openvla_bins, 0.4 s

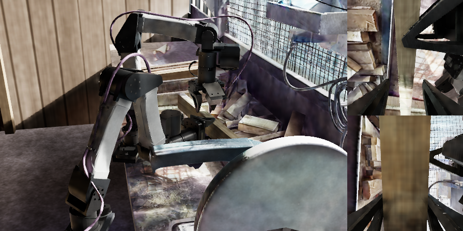R 119 43 1221, 76 -24 61, 0 -93 -38, 57. L 105 -27 1261, -1 92 40, -93 14 -33, 50. Camera 665, 0 -92 -39

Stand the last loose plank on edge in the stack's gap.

128 128 128 128 128 128 46 124 139 133 129 126 132 143
